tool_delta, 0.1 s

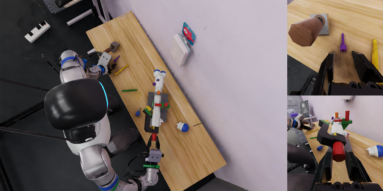R 48 962 70, 8 15 99, 99 7 -9, 22. L -169 1051 485, 45 61 65, 82 1 -58, 35. Camera 1067, 0 96 27, 100 0 0

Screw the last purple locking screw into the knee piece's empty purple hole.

R500500500500500500478 L501501515499501501501
